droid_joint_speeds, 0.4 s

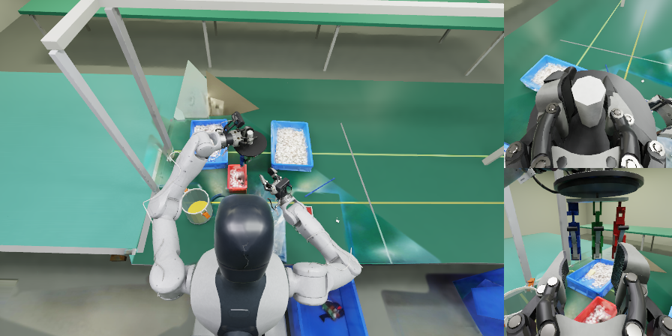R joints -59 -40 53 -115 -37 0 -14, 491 -98 456, 69 62 38, 67 -74 -1, 53. L joints 0 -70 -42 -65 10 -27 -44, 608 -36 593, 41 -89 -21, -91 -42 0, 26. Camera -108 -20 1408, 55 -1 -84, 2 -100 2

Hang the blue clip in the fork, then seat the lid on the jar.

[-0.06, 0.12, 0.08, -0.04, 0.08, -0.06, -0.05, 0.55, 0.00, 0.00, 0.00, 0.00, 0.00, 0.00, 0.00, 1.00]
